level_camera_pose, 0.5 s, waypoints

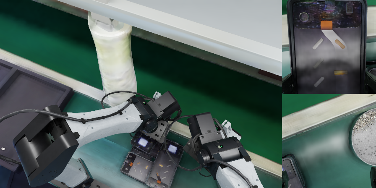R 209 700 176, 27 93 23, 73 -4 -69, 96. L 38 765 295, 13 96 24, 87 0 -49, 80. Camera 825, 0 87 49, 100 0 0
R552675294527593523573496431096 L509691324513596524587500451080

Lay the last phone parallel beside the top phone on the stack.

R552673294524594524574499432098 L502688312513595528590501456065
